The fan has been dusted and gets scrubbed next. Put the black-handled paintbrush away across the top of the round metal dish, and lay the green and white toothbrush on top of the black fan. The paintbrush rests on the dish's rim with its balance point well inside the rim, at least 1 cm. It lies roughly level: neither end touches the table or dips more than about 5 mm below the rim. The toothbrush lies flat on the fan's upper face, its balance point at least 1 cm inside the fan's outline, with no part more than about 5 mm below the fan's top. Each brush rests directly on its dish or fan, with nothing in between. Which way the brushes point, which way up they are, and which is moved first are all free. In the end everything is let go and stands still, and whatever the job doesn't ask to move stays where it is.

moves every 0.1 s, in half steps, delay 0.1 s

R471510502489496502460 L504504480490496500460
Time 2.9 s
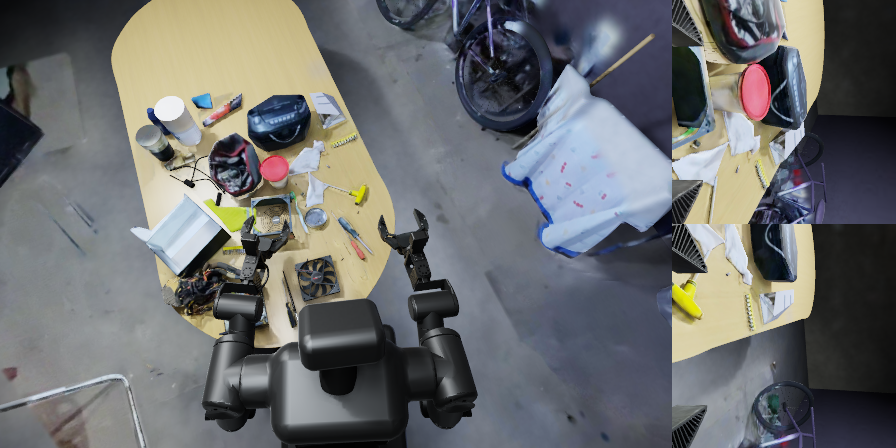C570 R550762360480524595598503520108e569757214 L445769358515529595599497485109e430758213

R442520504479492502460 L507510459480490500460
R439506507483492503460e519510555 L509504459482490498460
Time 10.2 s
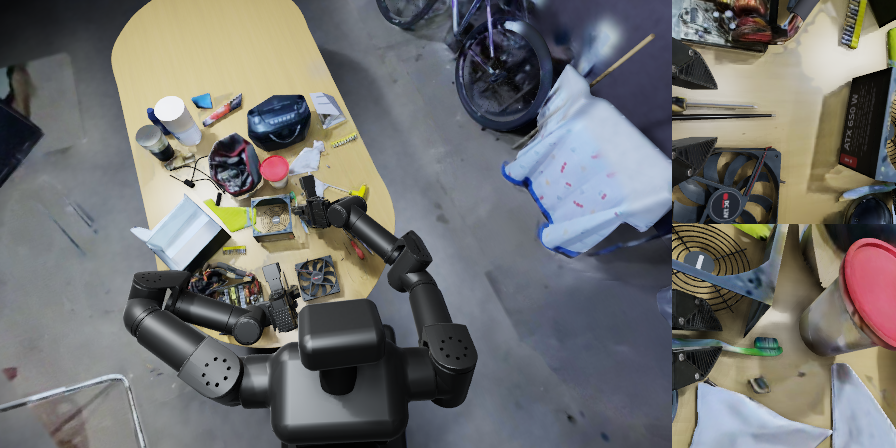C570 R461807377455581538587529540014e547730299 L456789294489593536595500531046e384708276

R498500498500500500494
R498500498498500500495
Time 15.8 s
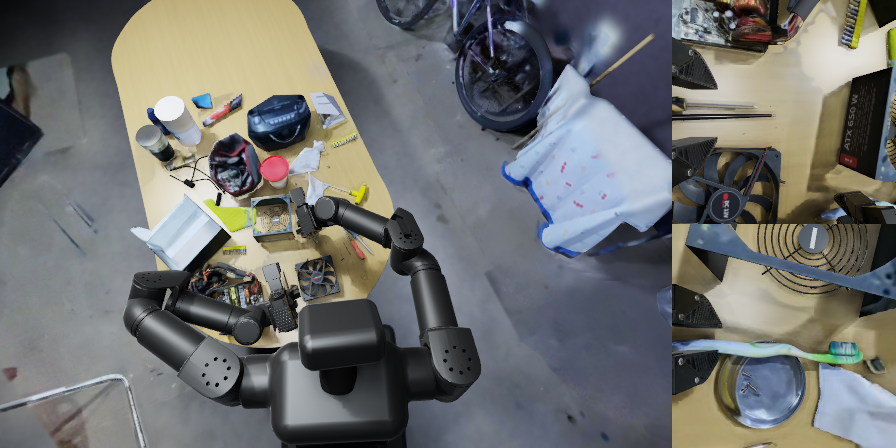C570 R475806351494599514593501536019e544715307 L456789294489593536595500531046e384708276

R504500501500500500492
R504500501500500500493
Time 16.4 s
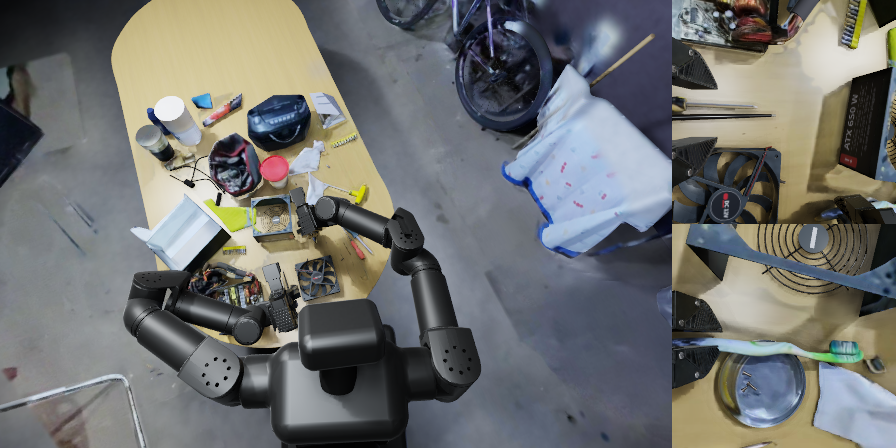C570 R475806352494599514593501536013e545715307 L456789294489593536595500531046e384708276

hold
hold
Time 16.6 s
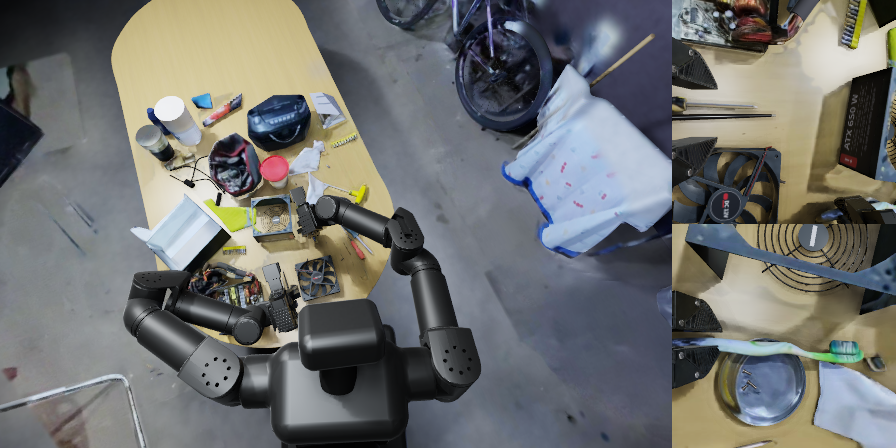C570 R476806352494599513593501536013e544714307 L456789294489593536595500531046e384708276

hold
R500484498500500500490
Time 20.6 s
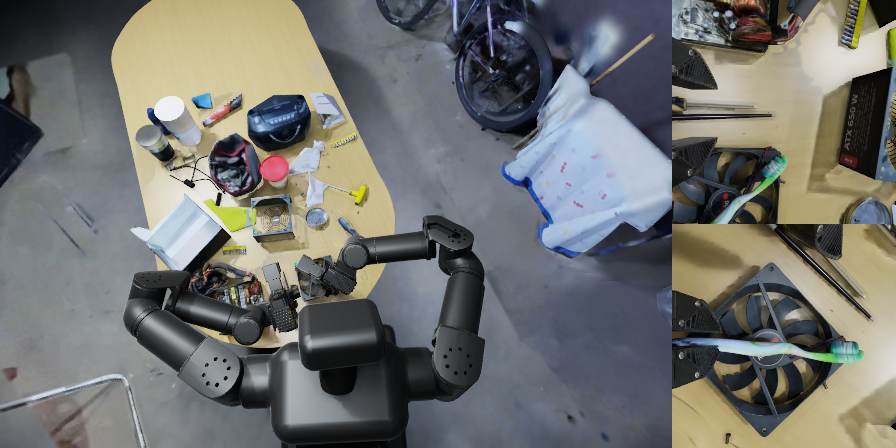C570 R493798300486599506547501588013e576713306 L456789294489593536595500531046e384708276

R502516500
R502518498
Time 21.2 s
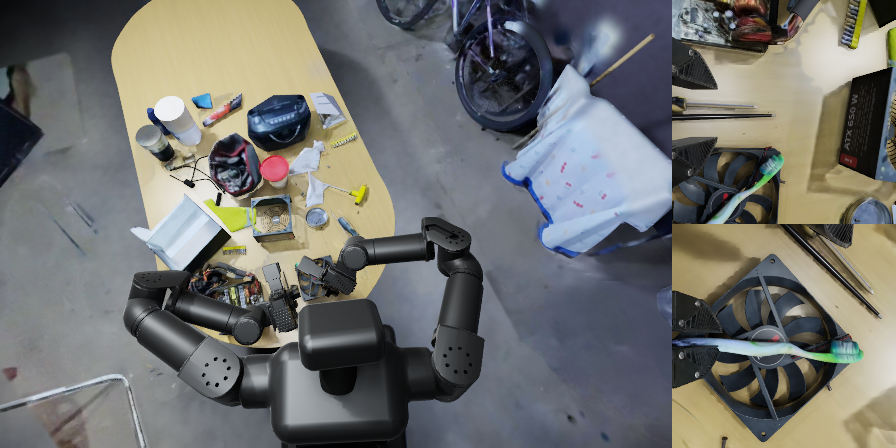C570 R493803301487599507546500589013e575714306 L456789294489593536595500531046e384708276

hold
hold
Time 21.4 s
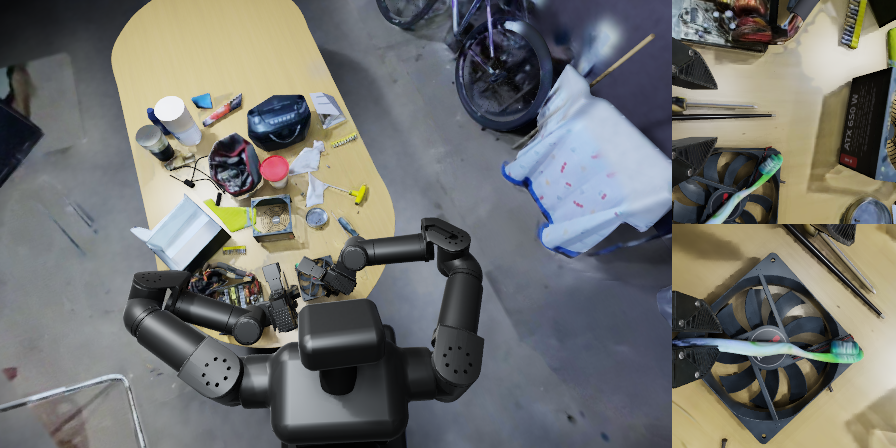C570 R493803301487599506546500589013e575715306 L456789294489593536595500531046e384708276

hold
R500502500500500500518 L500500500500498500473
R500500500500500500518 L500500500500498500473
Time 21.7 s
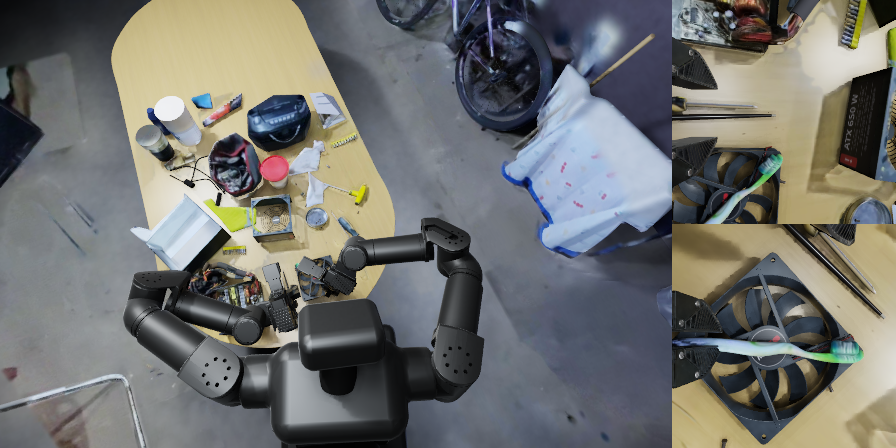C570 R493803301487599506546500589014e575715306 L456789294489593536595499531042e384708276

R500500500500500500515 L498500500500500500480
R500500500500500500506 L498500500500500500492
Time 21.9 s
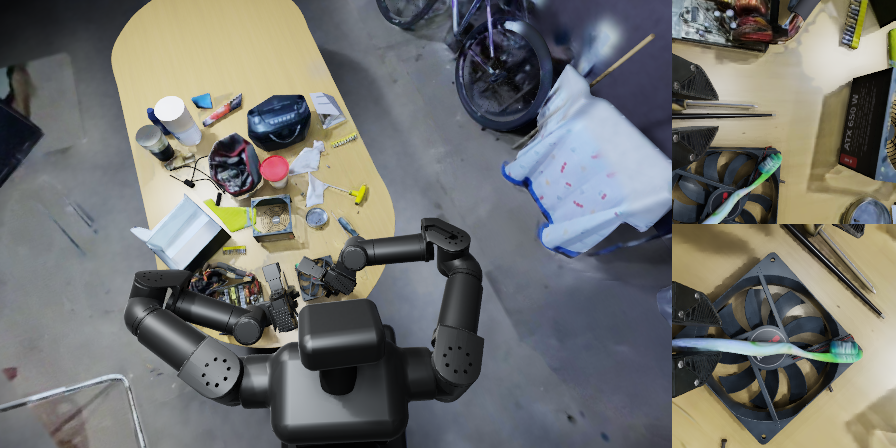C570 R493803301487599506546500589026e575715306 L456789294489593536595499531023e384708276

hold
hold
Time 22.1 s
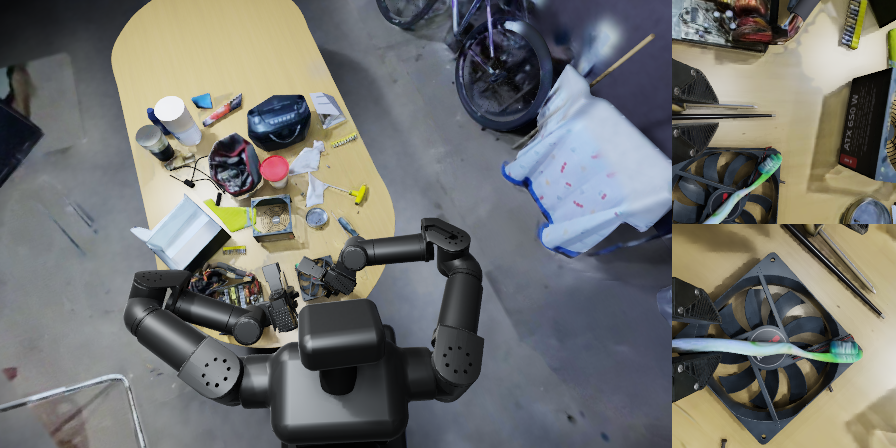C570 R493803301487599506546500589029e575715306 L456789294489593536595499531019e384708276

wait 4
R506470501 L496510518
R512442502 L491520535498498500500
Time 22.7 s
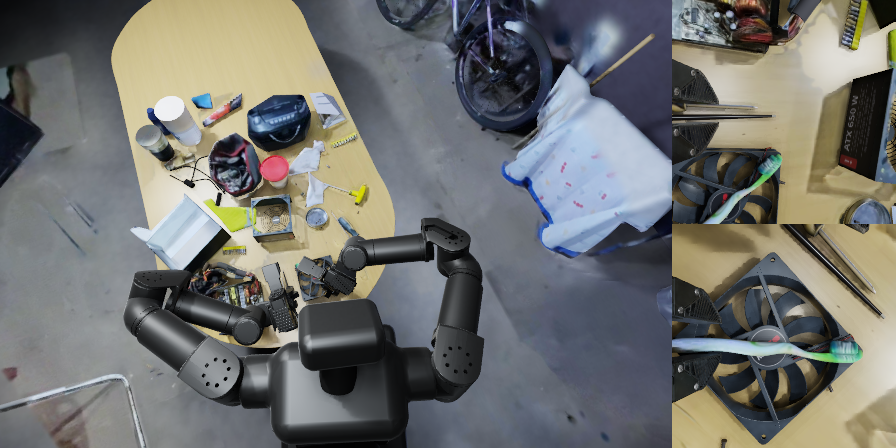C570 R493802300487599506546501589029e575714306 L456790295489593536595499531019e384707276

R514428513 L484520546
R535444518 L486518548502496500500
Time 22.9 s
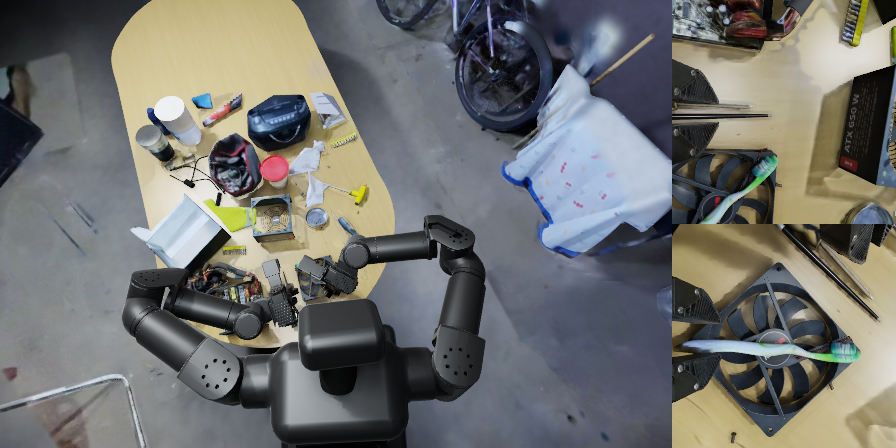C570 R495796300487599505546501589029e577711306 L455792298489593534595500532019e384706276

R557462522 L486522546
R567470520 L486522546500496500500
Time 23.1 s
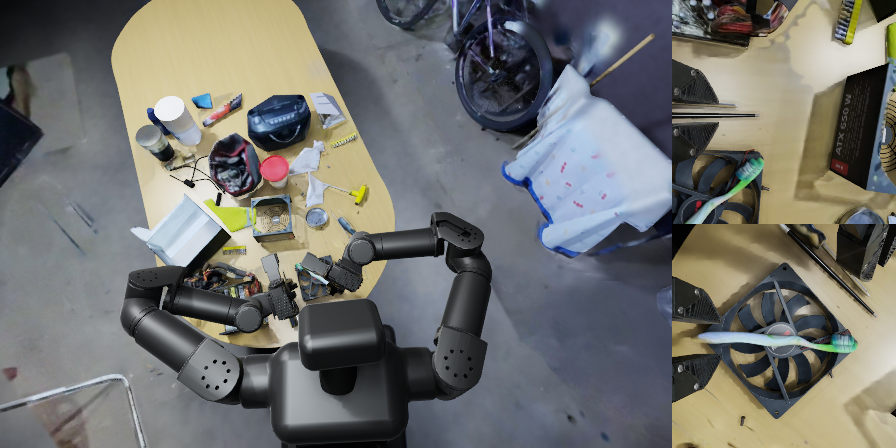C570 R499791301487599506546501589029e581708306 L453794302489593534595499533019e383705277

R538480514 L490512529
R540482515 L493516525
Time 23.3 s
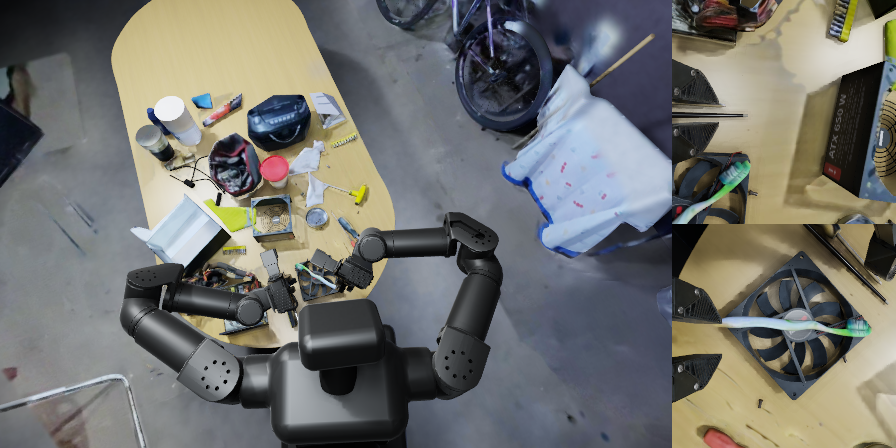C570 R505789303487599506546501589029e587705305 L452797306488593534594500534019e383704277

R556478514 L492530527
R563476522 L492534527e513500517
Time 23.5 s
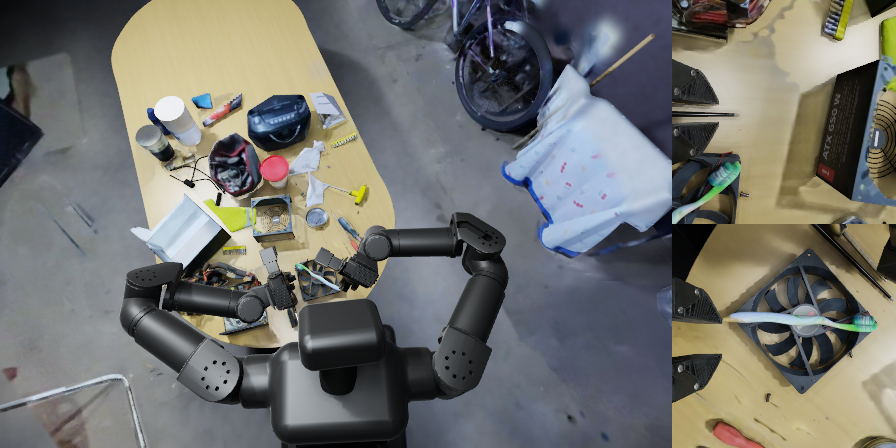C570 R509787304487599505546501589029e590704303 L451799308488593534594499534019e384704277

R539484517 L494524517e511498517
R532486513e531498480 L496520509
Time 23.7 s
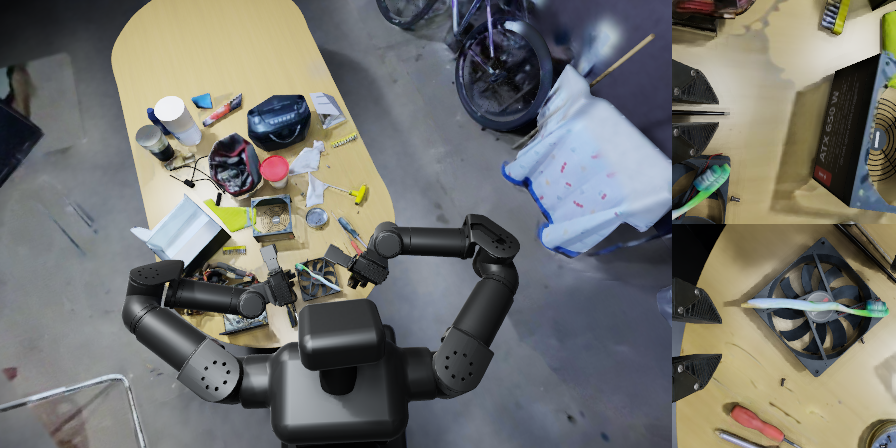C570 R515785305487599506546501589029e596702301 L451802311489593534594499534019e385704279

R534486511 L497522505
R533488509 L498524500
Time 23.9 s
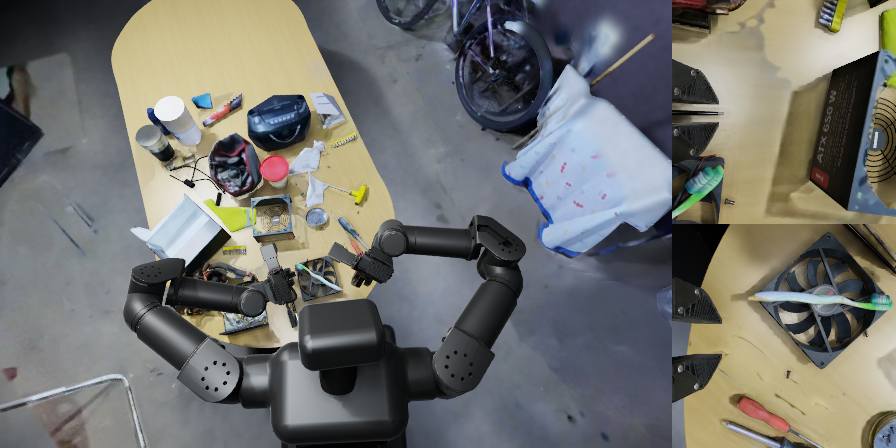C570 R518784306487599506546501589029e598701299 L451803312488593535594499534019e385704280

R525490507 L498522500
R521492508 L500518500
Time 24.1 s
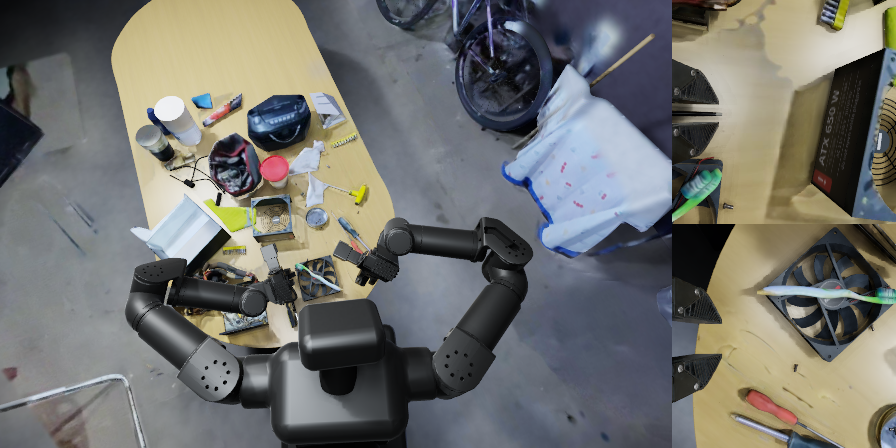C570 R521783307487599506546501589029e601701297 L450806312488593535594499534019e386705280

R517492508 L500514500
R515494507 L500512498
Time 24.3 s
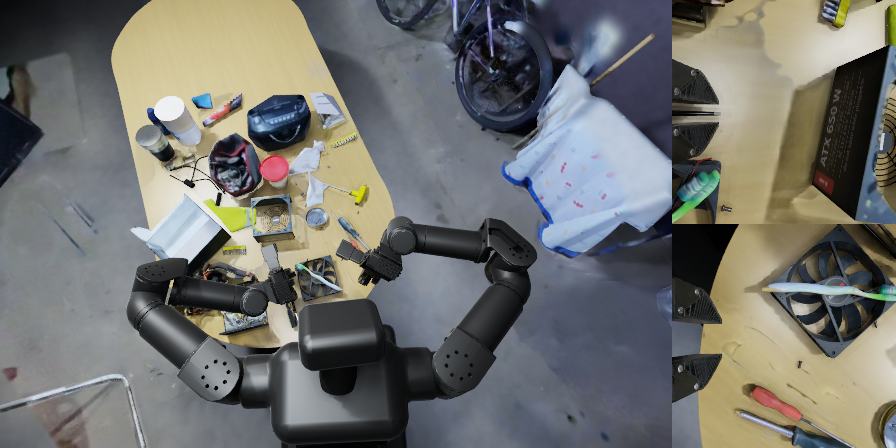C570 R523782307487599506546501589029e602700296 L450807313488593535594499534019e386706280

R515494507 L500512498
R515494507 L500514498
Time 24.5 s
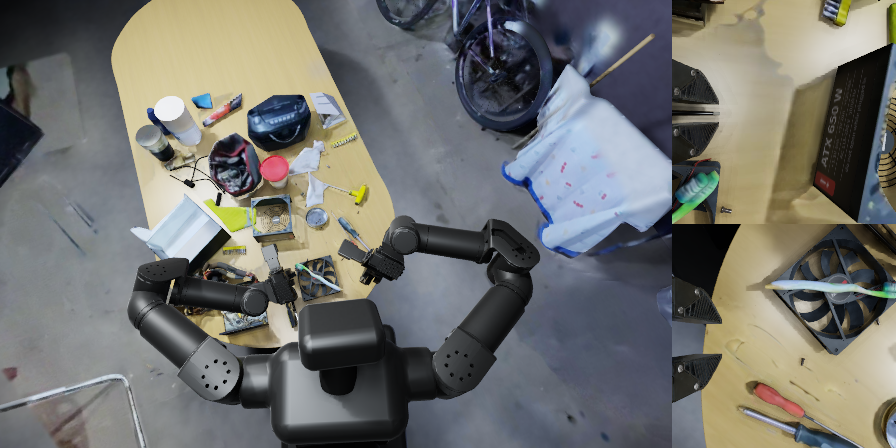C570 R524782308487599506546501589029e603700296 L450808313488593535594499534019e387706281

R515492507 L498514498
R509494504 L498508498
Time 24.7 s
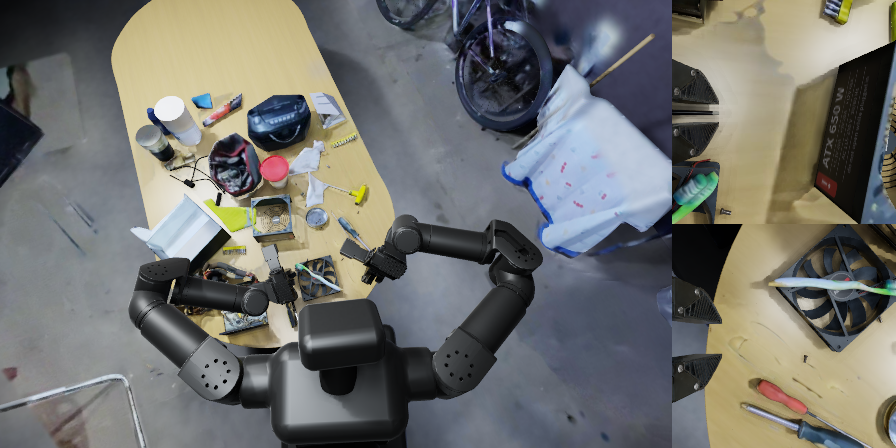C570 R526782308487599506546501589029e604700295 L450809313488593535594499534019e387707281

R503496505 L500504498
hold
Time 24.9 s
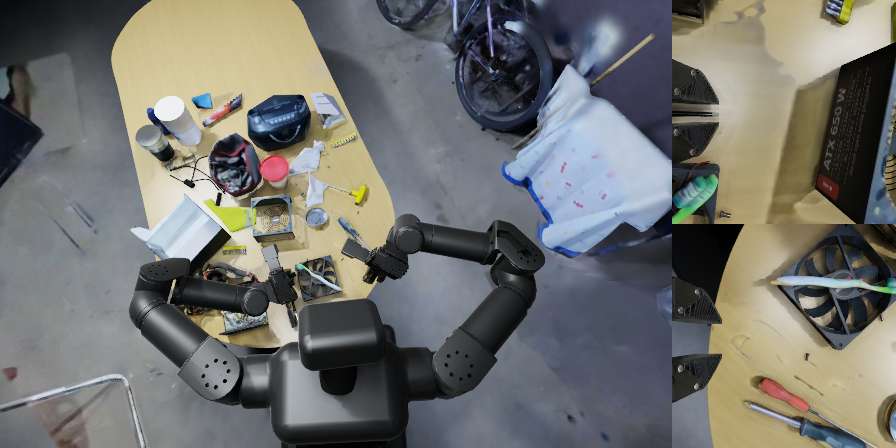C570 R526781308487599506546501589029e605699294 L450809313488593534594499534019e387707281

hold
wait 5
L500500500500498500482
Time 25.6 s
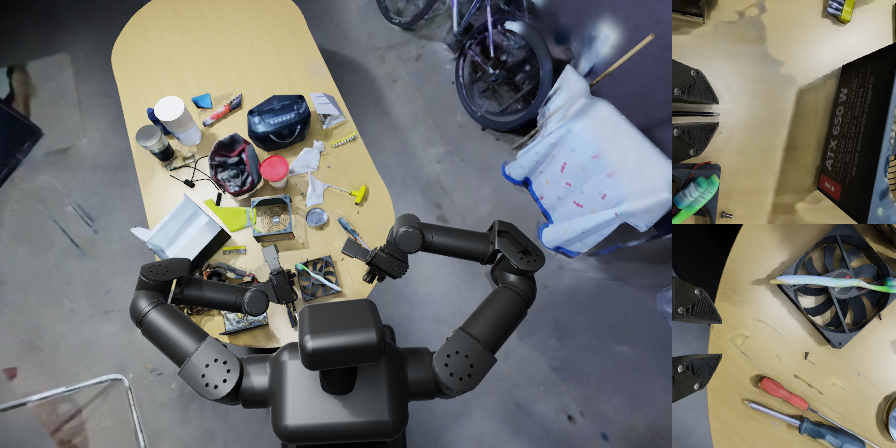C570 R526781309487599506546501589029e605699294 L450810313488593534594500534019e387707281

L500500500500498500482
L498500500500500500489
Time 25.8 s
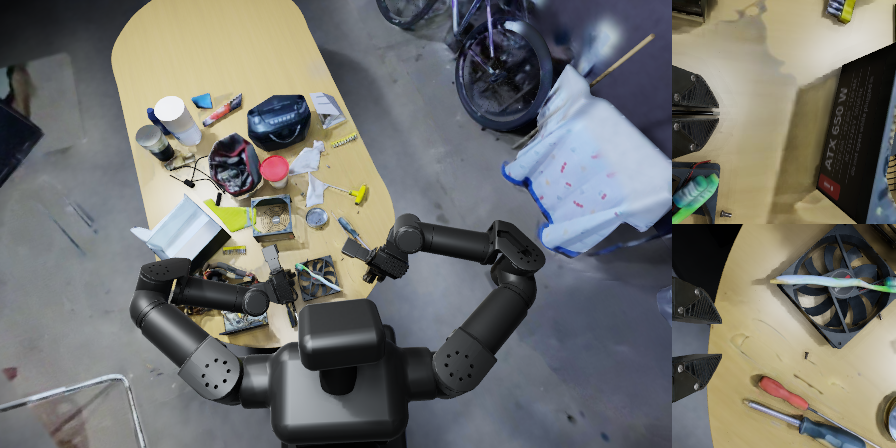C570 R526781309487599506546501589029e605699294 L450810313488593534594499535008e387707281

hold
hold
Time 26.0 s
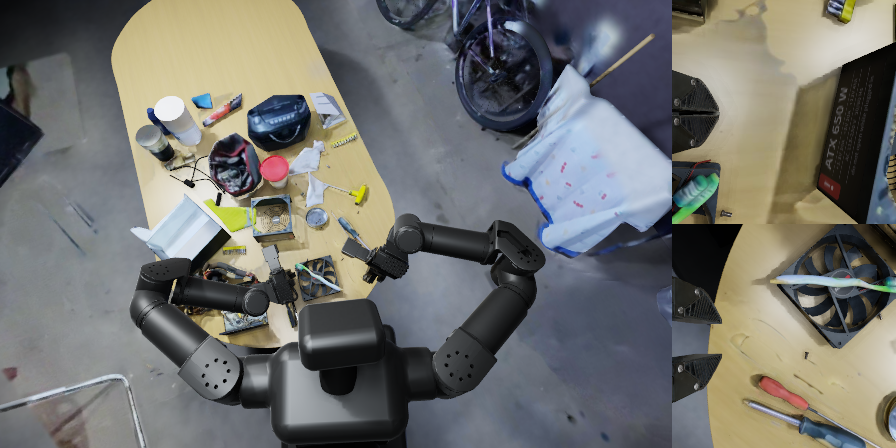C570 R526781309487599506546501589029e605699294 L450810313488593534594499534005e387707281

hold
L502488500
L508476502
L511460506
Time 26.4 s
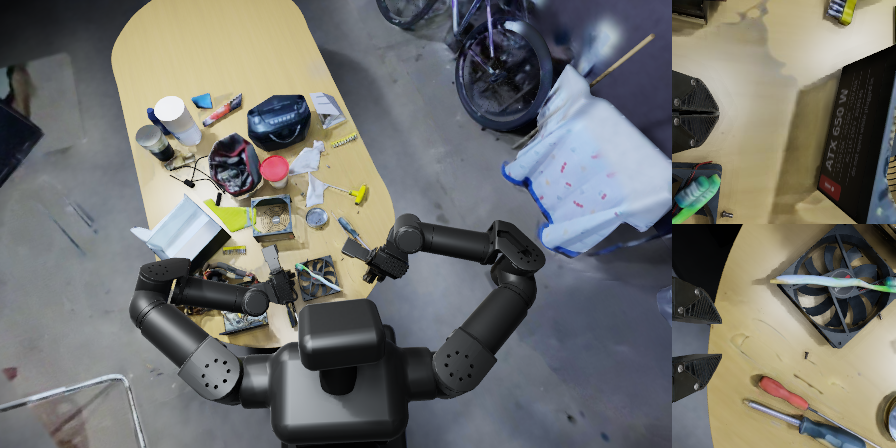C570 R526781309487599506546501589029e605699294 L450809312488593534594500535005e387707281

L510452510
L509430514
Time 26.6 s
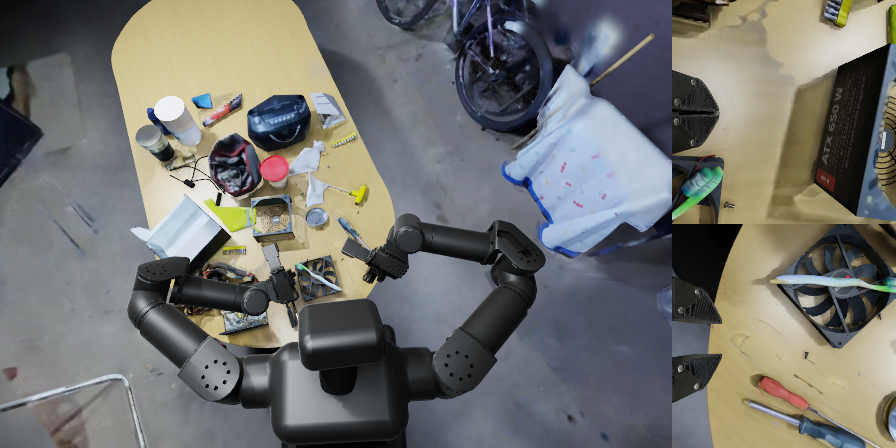C570 R526781309487599506546500589029e605699294 L451805312488593533594500535005e387705281

L511410515
L509438516
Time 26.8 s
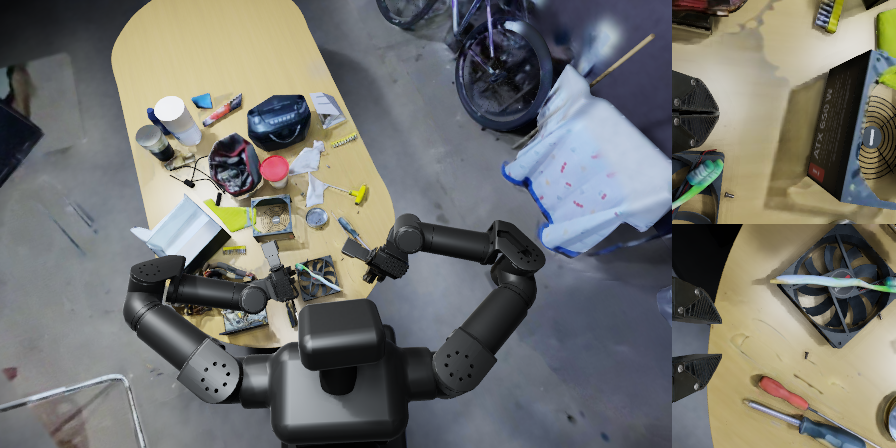C570 R526781309487599506546500589029e605699294 L452798313487594533594500535005e385702281

L506478511
hold
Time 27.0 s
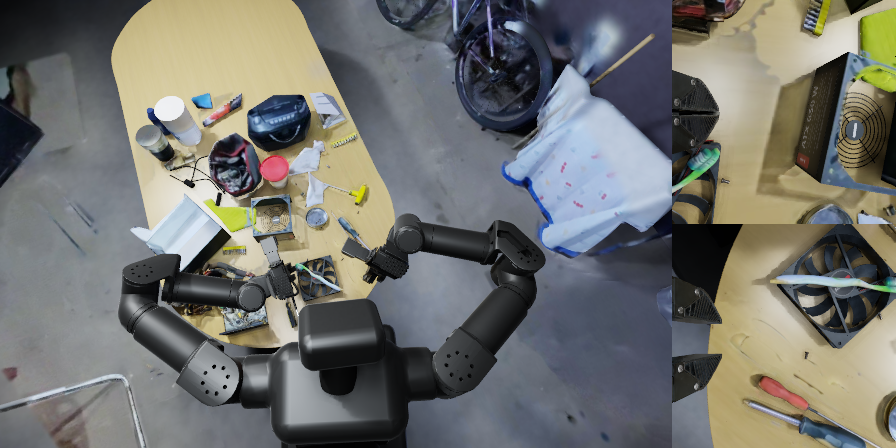C570 R526781309487599506546500589029e605699294 L453793314488593534594499535005e385699280

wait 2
L519496525500510500496
L539496549500522500496
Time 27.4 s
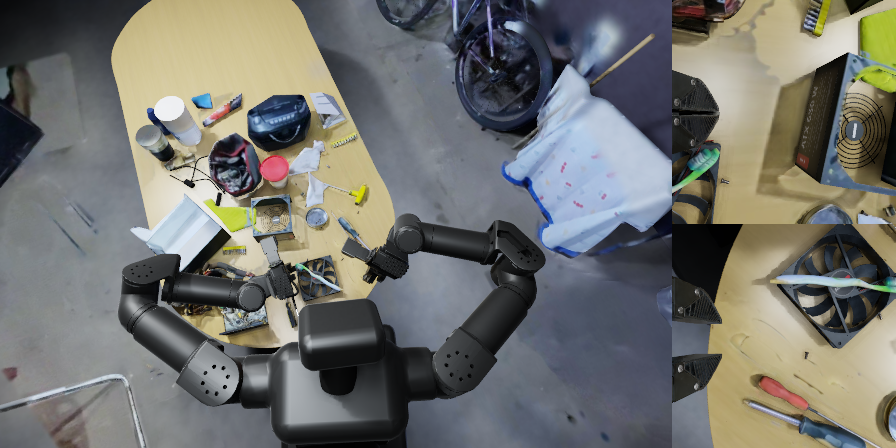C570 R526781309487599506546500589029e605699294 L453793314488594533594500533005e385699281

L541492558504522499496
L537492555504520501496
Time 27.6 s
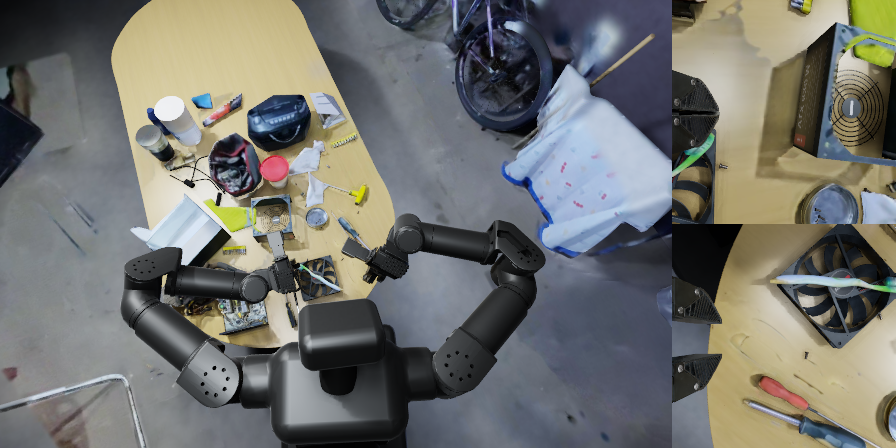C570 R526781309487599506546500589029e605699294 L457793319491594534597500525005e387697284

L543494556502522500496
L539492555502520498496
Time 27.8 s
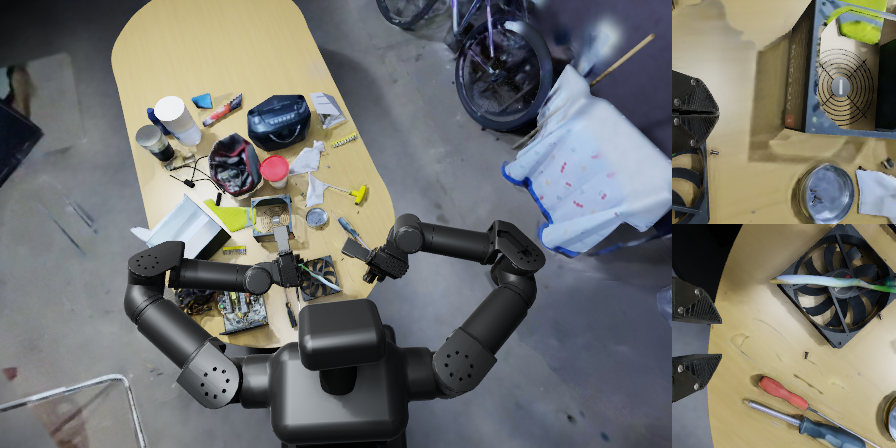C570 R526781309487599506546500589029e605699294 L461793324494594535598500518005e390696287

L537492555502520500496
L542494560502524500496
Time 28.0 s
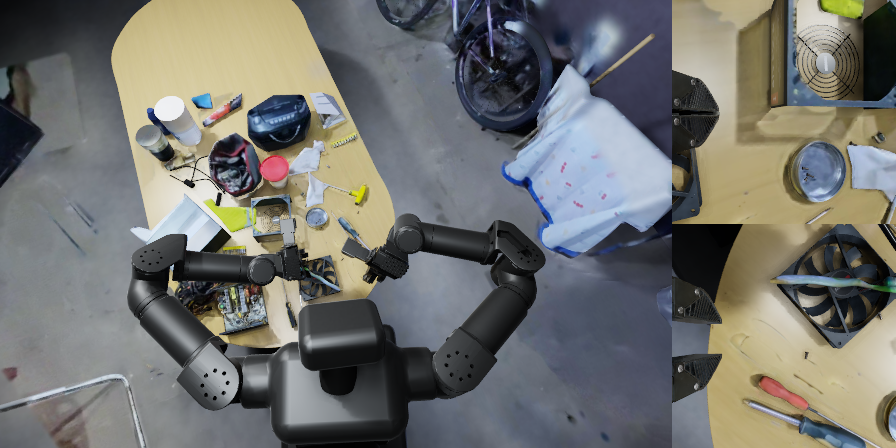C570 R526781309487599506546500589029e605699294 L465792329497594535599500510005e393694290

L539492555502520498496
L533494556502518500496
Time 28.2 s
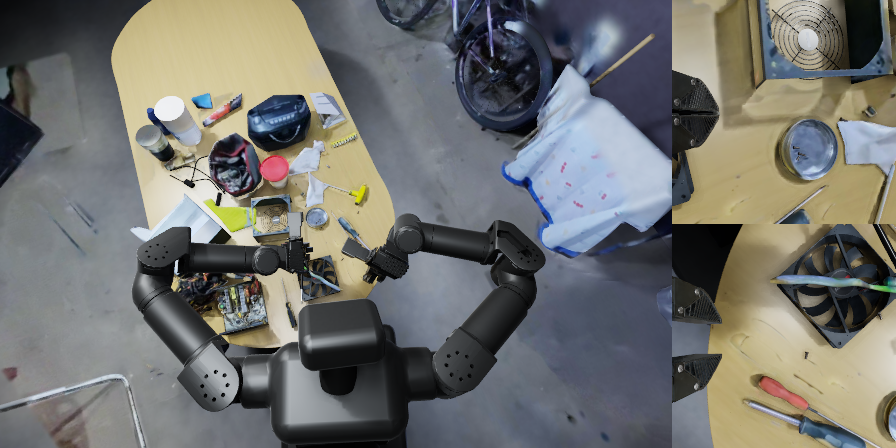C570 R526781309487599506546500589029e605699294 L469792334500594535600499502005e396692293

L536498561502522500496
L533496558502518500496e530498521
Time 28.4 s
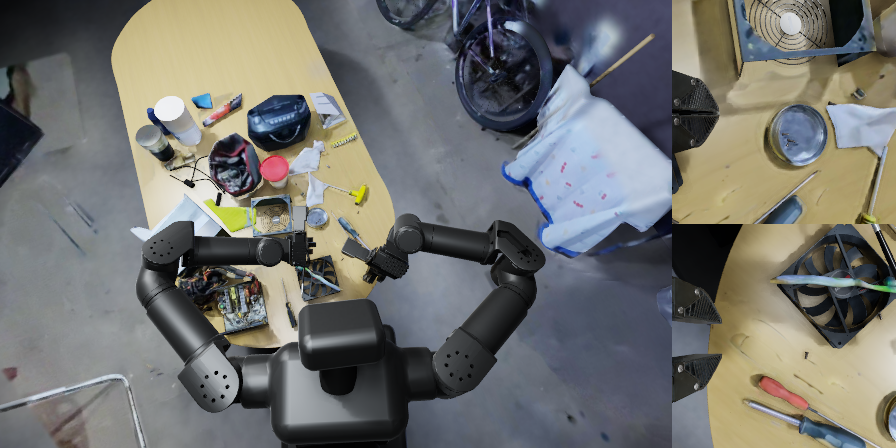C570 R526781309487599506546500589029e605699294 L473792340503594535600499494005e399691296

L526498559502514500496e530502521
L531504564500516498496
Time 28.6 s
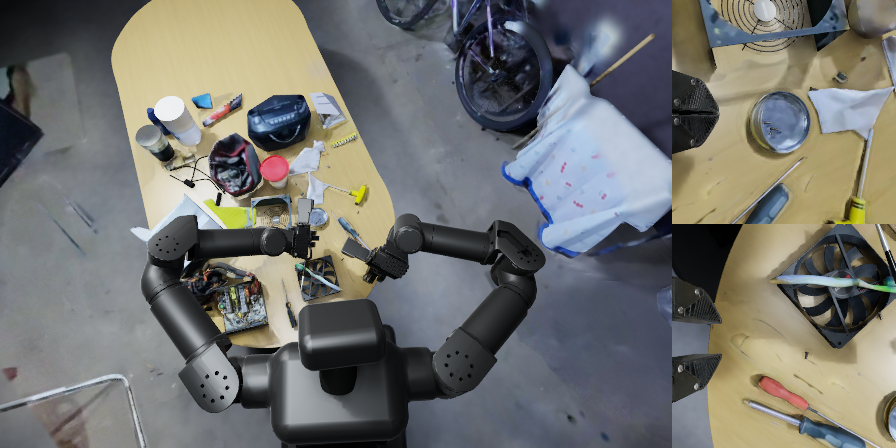C570 R526781309487599506546500589029e605699294 L476792346505593536599500488005e403690299

L525504556500514500496
L522500562502512500496
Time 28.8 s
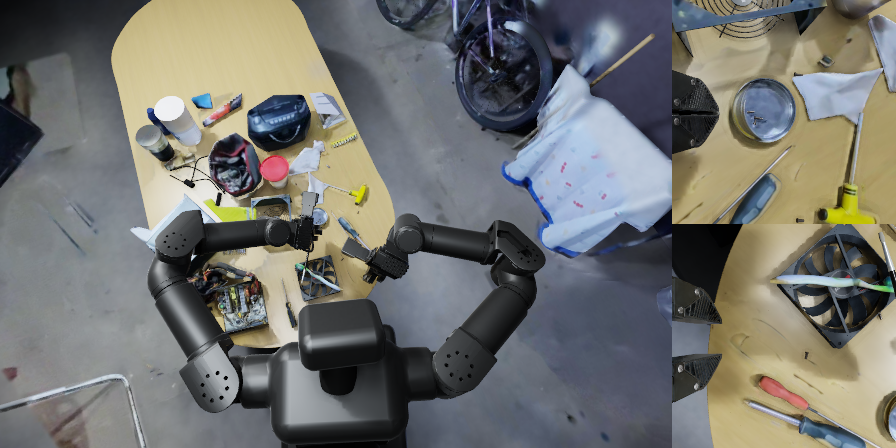C570 R526781309487599506546500589029e605699294 L479793351507594535598499482005e407690301

L525504567502514500496
L520502561502512500496
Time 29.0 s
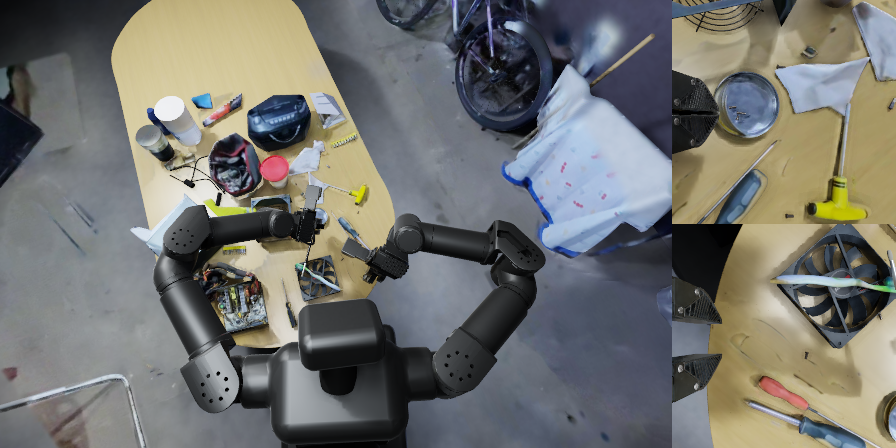C570 R526781309487599506546500589029e605699294 L481793357509594534597499477005e411689303

L520504561502512500496
L520506568502514500496e551512519
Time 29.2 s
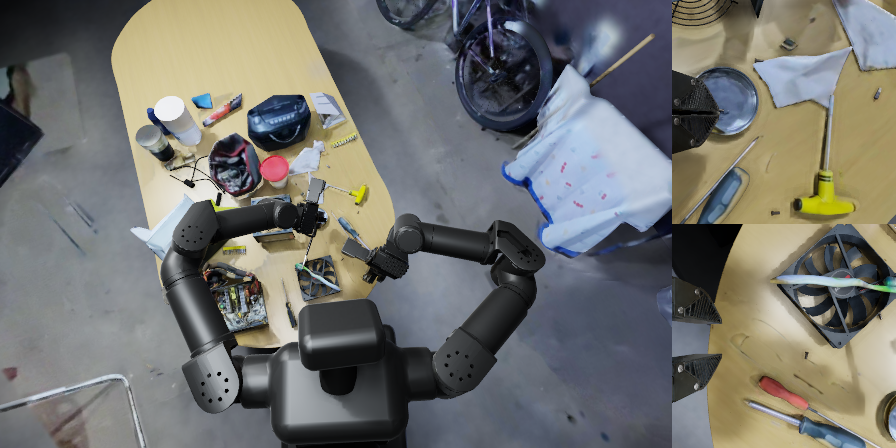C570 R526781309487599506546500589029e605699294 L483794363511593534596499473005e416689305

L517506557502512500496e546514516
L521508556500510500496
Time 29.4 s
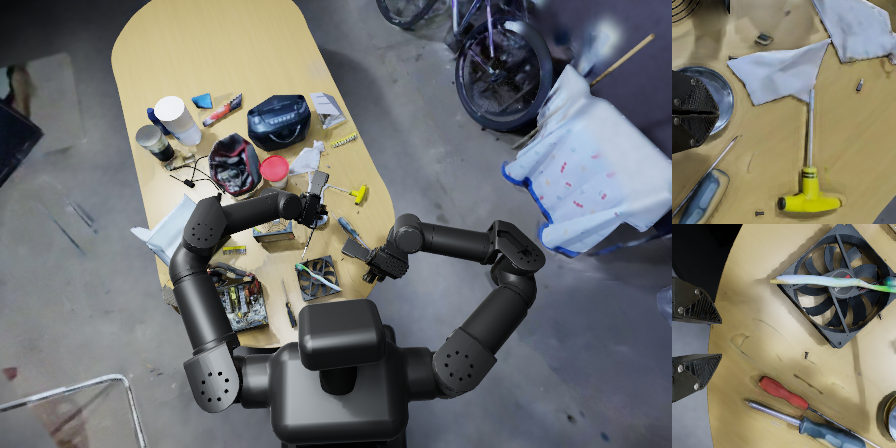C570 R526781309487599506546500589029e605699294 L485794370512593534595499468005e421690307

L522508558500512500496
L519508555500512502496
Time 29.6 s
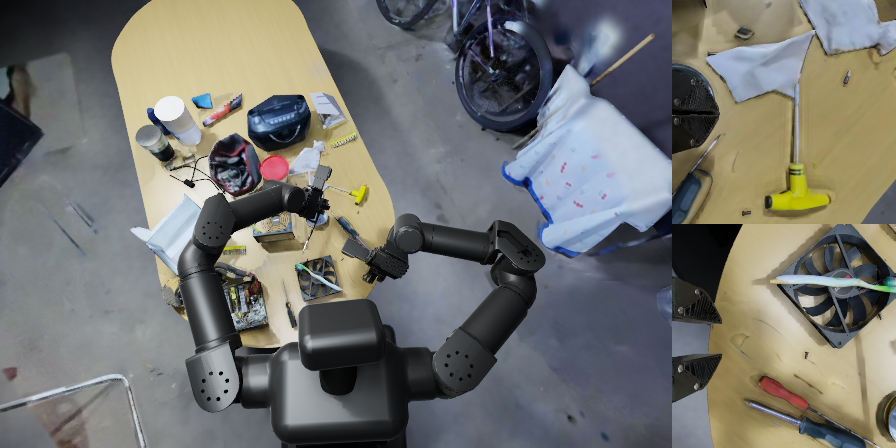C570 R526781309487599506546500589029e605699294 L488795376514593534593499463005e426691309

L506508530500506502496
L507506524502504500496e524520503
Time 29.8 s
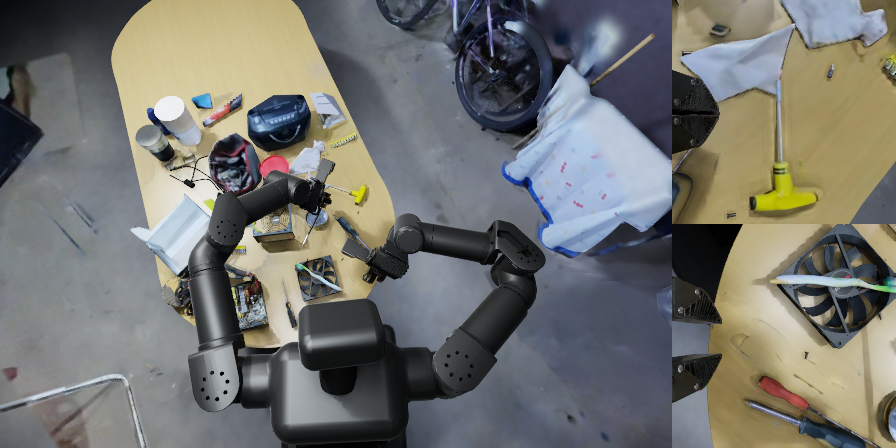C570 R526781309487599506546500589029e605699294 L489795380515593533592499460005e432691310

L509508524500506500496e528524502
L518506522498506498496
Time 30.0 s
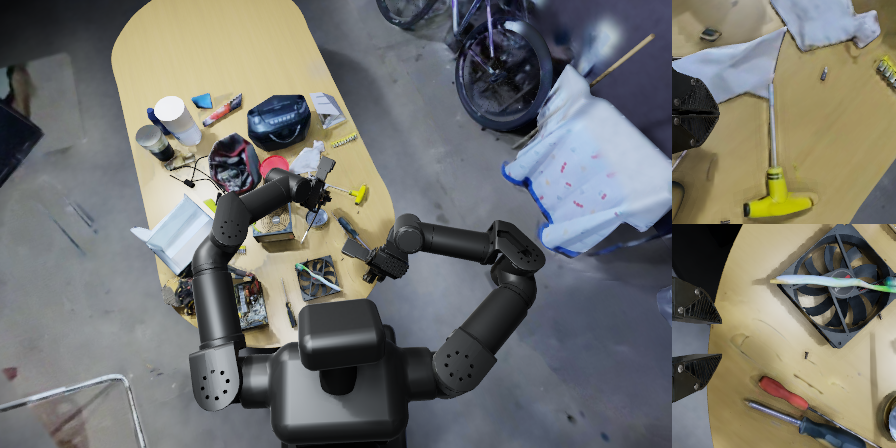C570 R526781309487599506546500589029e605699294 L489796383515593533591500458005e434693310

L514504521
L506504518500504502496
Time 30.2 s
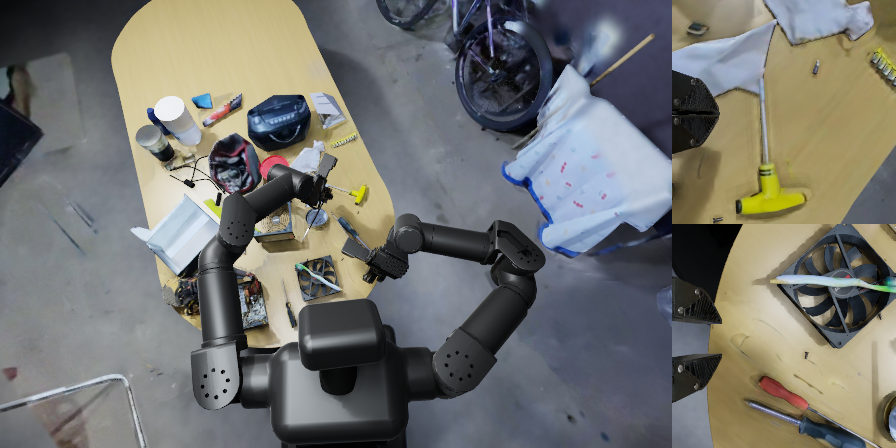C570 R526781309487599506546500589029e605699294 L491796386517593533590499456005e438694311

L503504513
L506504511500504500496
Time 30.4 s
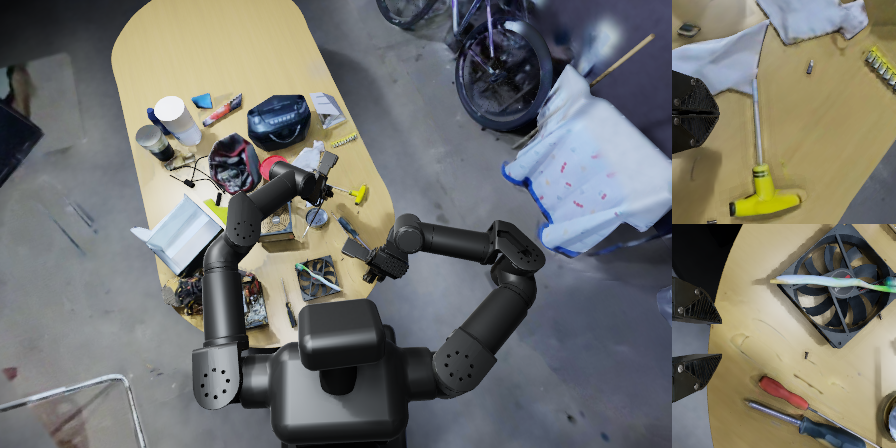C570 R526781309487599506546500589029e605699294 L491796387517593532589499455005e441695311

L506506511e517518497
L504506511e521520498
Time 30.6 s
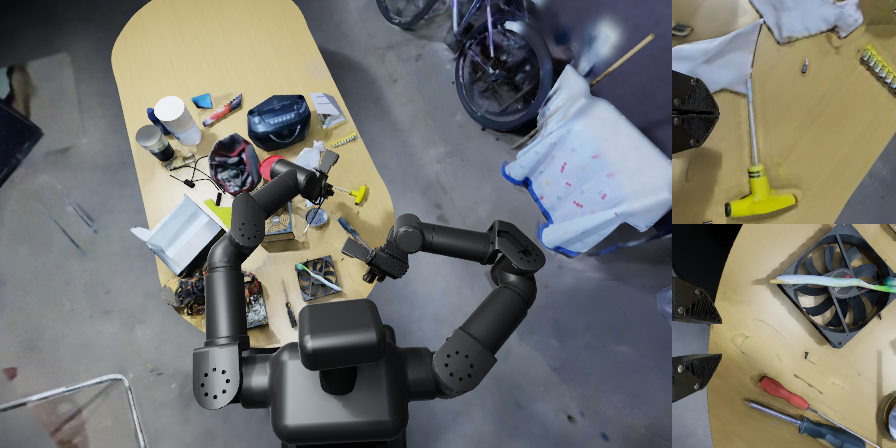C570 R526781309487599506546500589029e605699294 L491796389517593532589500454005e443695311

L511504504
L508502500
